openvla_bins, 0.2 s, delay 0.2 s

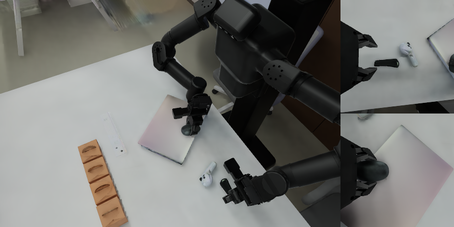R 110 84 1254, -16 64 75, -24 -76 60, 65. L 265 348 994, -9 43 90, 89 -36 26, 65. Camera 1100, 0 -59 -81

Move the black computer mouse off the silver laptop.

127 116 115 119 130 127 57 128 128 128 128 128 128 159
